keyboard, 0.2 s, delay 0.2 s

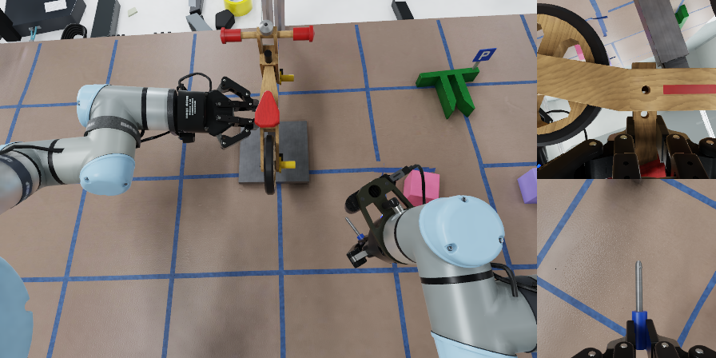R 149 681 168, -12 97 20, 85 -1 53, 12. L -36 569 386, 97 24 7, 1 -33 94, 20. Camera 801, -5 91 41, 100 6 0

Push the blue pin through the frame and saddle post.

R> x12 L> w1 x20
